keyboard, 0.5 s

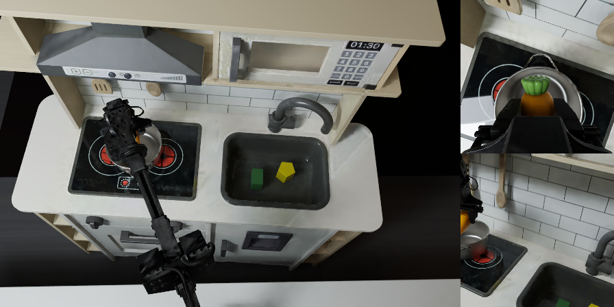R -174 754 402, -9 95 31, 96 0 28, 35. Camera 843, 5 90 43, 100 -5 0

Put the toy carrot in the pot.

> d4 f42 x35
